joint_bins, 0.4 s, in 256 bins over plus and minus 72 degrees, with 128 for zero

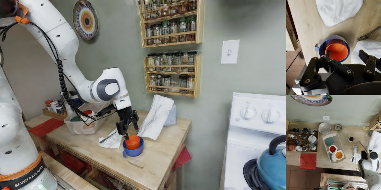R joints -17 0 -8 -154 -27 157 84, 382 -198 73, 0 -20 -98, 100 5 -1, 85. Camera -77 -593 508, 78 52 -35, 52 -85 -10

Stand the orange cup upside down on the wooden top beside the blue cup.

129 130 131 132 120 117 165 255
